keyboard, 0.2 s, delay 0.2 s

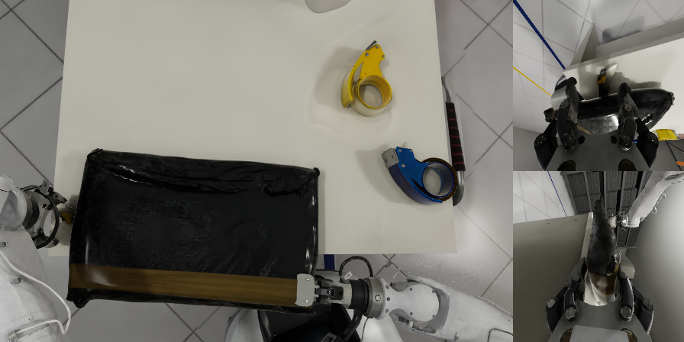R 130 826 -84, -100 -2 9, 2 -100 7, 45. L -331 814 52, 3 100 0, 27 0 96, 67. Camera 864, 7 98 18, 100 -7 0

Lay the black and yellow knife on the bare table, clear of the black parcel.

R> d1 r17 w5 k5 x45 L> x1
